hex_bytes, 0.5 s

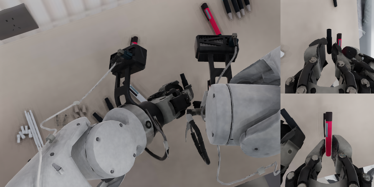R 137 683 197, 1 94 33, 100 0 0, 11. L 82 672 219, 60 57 55, 68 -73 2, 8. Camera 745, 0 95 31, 100 0 0

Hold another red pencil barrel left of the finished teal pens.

B167DB85588B80969AFFF83685B8DD72C8AB851FFF
